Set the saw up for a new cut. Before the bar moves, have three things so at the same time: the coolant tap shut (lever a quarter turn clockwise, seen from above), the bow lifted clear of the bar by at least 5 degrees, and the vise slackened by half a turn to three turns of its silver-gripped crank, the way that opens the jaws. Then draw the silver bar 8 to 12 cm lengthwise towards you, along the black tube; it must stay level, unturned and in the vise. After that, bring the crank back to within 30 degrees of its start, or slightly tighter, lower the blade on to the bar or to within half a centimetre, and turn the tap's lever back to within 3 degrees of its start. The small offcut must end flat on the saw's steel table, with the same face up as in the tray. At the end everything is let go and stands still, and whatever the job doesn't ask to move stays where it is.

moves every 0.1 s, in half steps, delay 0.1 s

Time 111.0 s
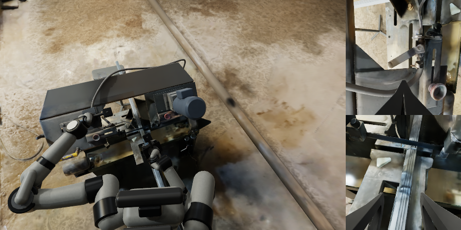C557 R467770378457557570585499553044e534758281 L408728392510588547533542415000e379683285

Le516386509
L502496502e516390507
L502506496e516386509
L500496502e516392507
L502504498e516386509
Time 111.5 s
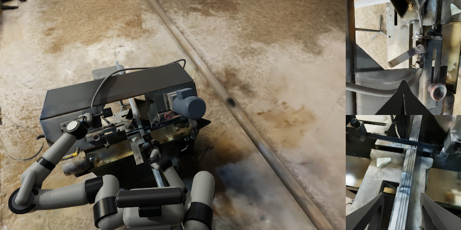C557 R467770378457557570585499553044e534758281 L408728392510588547533542415000e379684284

L500496502e516388507
L502504498e516386509
L502496502e516388507
Le516386509
L500494502e516390507
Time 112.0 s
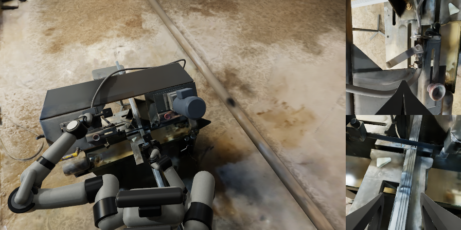C557 R467770378457557570585499553044e534758281 L408729392510588546533541415000e379683285

Le516388507
Le516390507
L502506498e516384509
L502494502e516388507
L504480506e516386507
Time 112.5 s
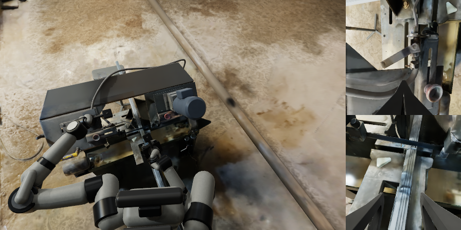C557 R467770378457557570585499553044e534758281 L408729392510588547533541415000e379684285

L500522492494500500500e516388509
L498512496e516394507
L504490504e516384509
L502488504e516388507
L504490502e516390507
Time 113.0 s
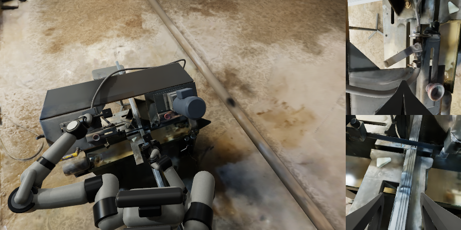C557 R467770378457557570585499553044e534758281 L408730391510589545534540415000e379683285

L500524492494500500500e516390509
L498510498e516394507
L502486506e516384509
L502488504e516390507
L502508496e516390507
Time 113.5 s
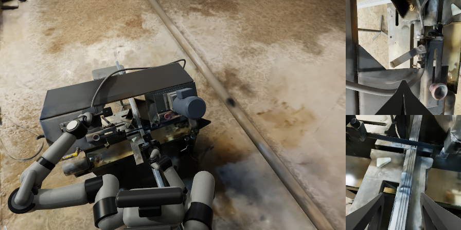C557 R467770378457557570585499553044e534758281 L408727392509587548532543415000e379683285

L498506498e516394507
L502504498498500500540
L502492504502500500540
L504482506504500502539
L502502498500500500519
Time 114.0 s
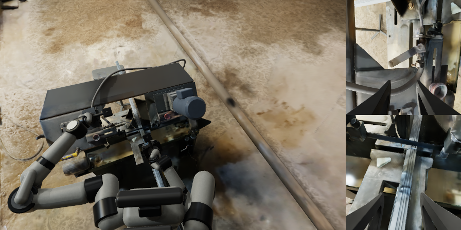C557 R467770378457557570585499553044e534758281 L408728392509588547533542415032e379683285

L500508496498500500507e502506500
L500506498
hold
hold
hold
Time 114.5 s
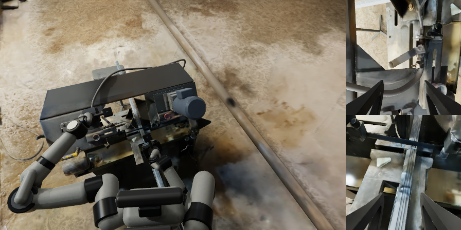C557 R467770378457557570585499553044e534758281 L408728392509588547533542415050e379683285

hold
hold
hold
hold
hold
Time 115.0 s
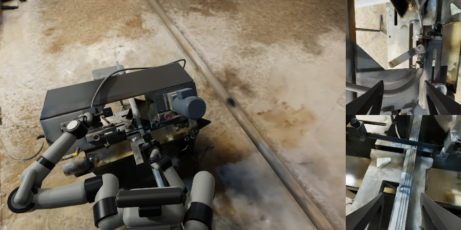C557 R467770378457557570585499553044e534758281 L408728392509588547533542415050e379683285

hold
hold
hold
hold
hold
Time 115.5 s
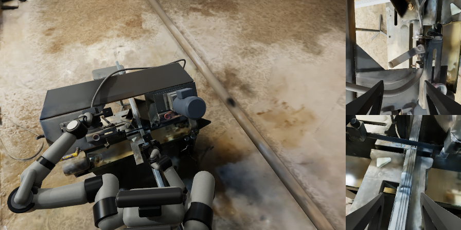C557 R467770378457557570585499553044e534758281 L408728392509588547533542415050e379683285

hold
hold
hold
hold
hold
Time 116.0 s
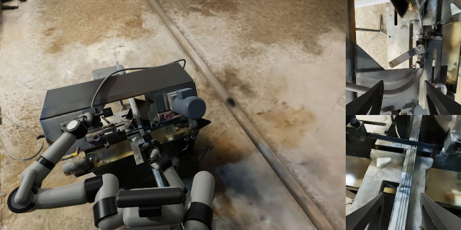C557 R467770378457557570585499553044e534758281 L408728392509588547533542415050e379683285

done
